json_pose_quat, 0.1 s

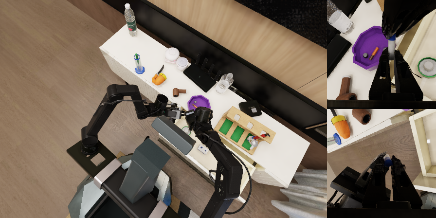R 406 13 300, 41 51 -76, -35 -67 -65, 8. L 407 39 275, 62 -68 -38, -78 -48 -41, 8. Camera 120 -45 1140, 25 21 -94, 64 -77 0
{"right": {"position": [0.406, 0.013, 0.300], "rotation": [0.322, -0.904, 0.244, -0.138], "gripper": 0.008}, "left": {"position": [0.407, 0.039, 0.275], "rotation": [0.103, 0.663, -0.501, 0.548], "gripper": 0.008}}

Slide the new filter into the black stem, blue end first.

{"right": {"position": [0.406, 0.012, 0.300], "gripper": 0.000}, "left": {"rotation": [0.105, 0.662, -0.499, 0.549], "gripper": 0.000}}
